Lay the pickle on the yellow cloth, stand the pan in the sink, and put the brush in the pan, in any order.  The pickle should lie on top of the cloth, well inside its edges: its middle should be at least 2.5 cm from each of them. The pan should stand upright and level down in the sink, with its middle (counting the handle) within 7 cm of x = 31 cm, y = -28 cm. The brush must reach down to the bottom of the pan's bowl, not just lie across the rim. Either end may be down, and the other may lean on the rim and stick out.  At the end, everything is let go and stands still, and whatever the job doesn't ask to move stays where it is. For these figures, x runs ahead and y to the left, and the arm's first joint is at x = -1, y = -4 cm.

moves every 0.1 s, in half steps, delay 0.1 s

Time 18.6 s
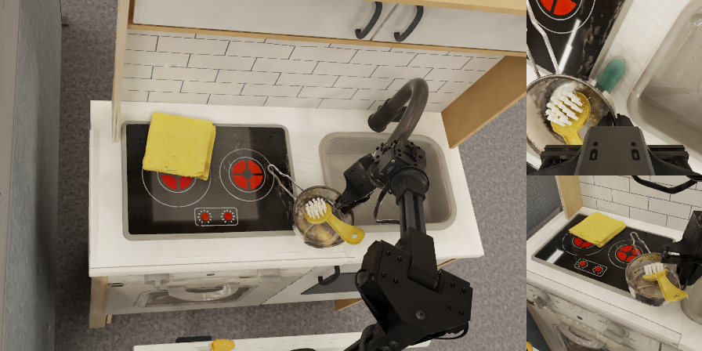C563 R584697326486599490421483441006

R655512519502484497495
R650514528501480498495
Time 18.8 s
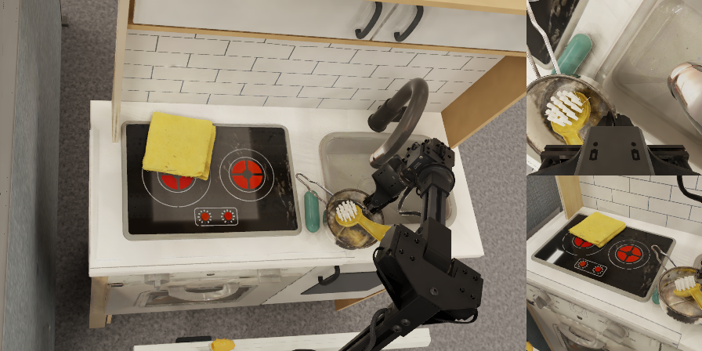C563 R597699329488599488427483433006

R624514559501480498495
R602516582502480497495
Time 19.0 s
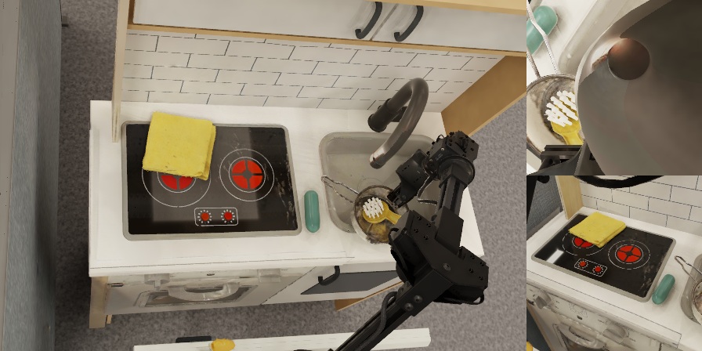C563 R608701334489598487435483426006

R573518582504480498495
R554518574504484498495
